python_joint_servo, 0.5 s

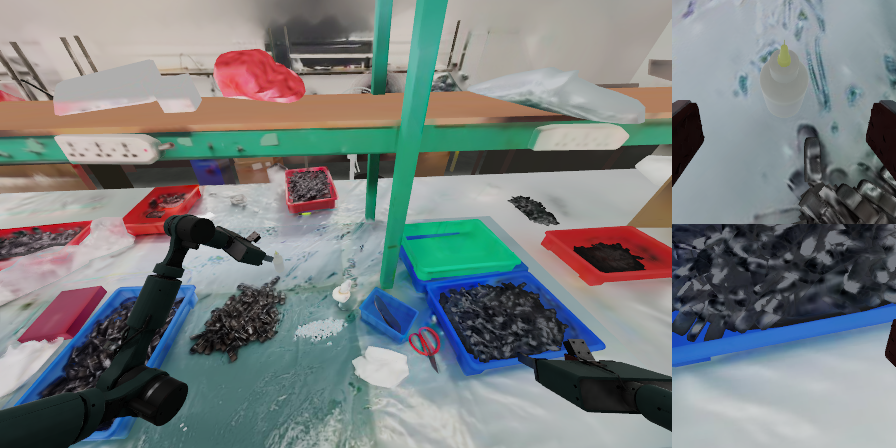R joints 109 -73 62 146 -2 -110 -148, 416 -425 137, 65 -1 -76, -2 -100 0, 86. L joints -135 -99 104 -91 -12 89 17, 734 251 121, 49 -38 -79, -61 -79 0, 62. Base. Camera 207 -1 645, 79 2 -61, 1 -100 -1
right.servo_j([1.906, -1.266, 1.081, 2.549, -0.042, -1.920, -2.574])
right.gripper.move(0.086)
left.servo_j([-2.348, -1.736, 1.815, -1.590, -0.217, 1.556, 0.296])
left.gripper.move(0.062)
base.move(0.000, 0.000, 0.000)

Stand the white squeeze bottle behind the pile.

left.servo_j([-2.348, -1.733, 1.813, -1.613, -0.220, 1.574, 0.294])
